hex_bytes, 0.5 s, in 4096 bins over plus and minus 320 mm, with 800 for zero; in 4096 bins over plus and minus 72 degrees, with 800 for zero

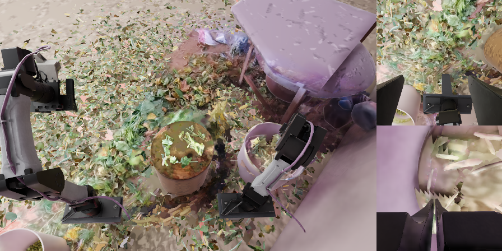R 496 960 456, 46 89 4, -74 41 -53, 2. L -422 617 422, -3 87 49, 100 1 6, 87. Camera 1218, 1 86 50, 100 -2 0

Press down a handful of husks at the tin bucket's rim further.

7FE8068147FC8027FBFA3800800800800800800000
